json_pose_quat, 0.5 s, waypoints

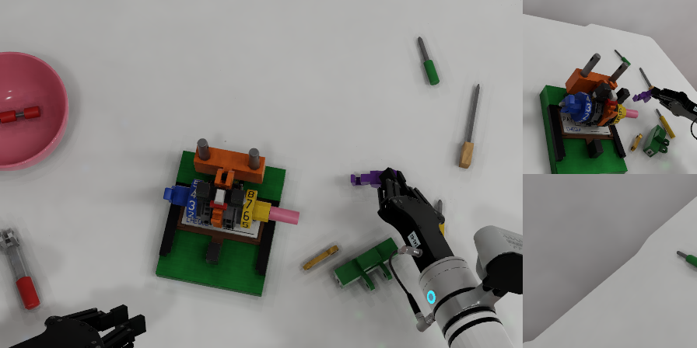R 387 -170 64, 90 21 -39, -11 -76 -64, 11. L 232 132 173, 37 -76 -53, -48 -64 60, 25. Camera 102 9 1035, 30 -3 -95, -9 -100 0
{"right": {"position": [0.387, -0.170, 0.064], "rotation": [0.265, -0.803, 0.226, -0.484], "gripper": 0.011}, "left": {"position": [0.232, 0.132, 0.173], "rotation": [0.395, 0.862, -0.149, 0.281], "gripper": 0.025}}

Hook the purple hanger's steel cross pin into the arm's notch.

{"right": {"position": [0.303, -0.068, 0.104], "rotation": [0.319, -0.835, 0.021, -0.449], "gripper": 0.000}, "left": {"gripper": 0.024}}
